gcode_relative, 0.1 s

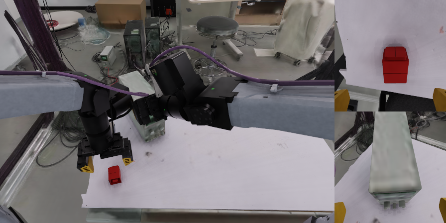R 322 29 199, 70 42 -58, 52 -86 1, 92. L 201 159 74, -13 -2 -99, 27 -96 -2, 81. Camera -71 -9 552, 71 2 -70, 2 -100 0

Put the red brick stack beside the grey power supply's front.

T1 G91 G1 X0.5 Y-0.8 Z1.1 A-0.2 B-0.2 C0.2 S92.7
T2 G91 G1 X-0.6 Y-0.4 Z-4.0 A-0.1 B0.8 C0.1 S79.7
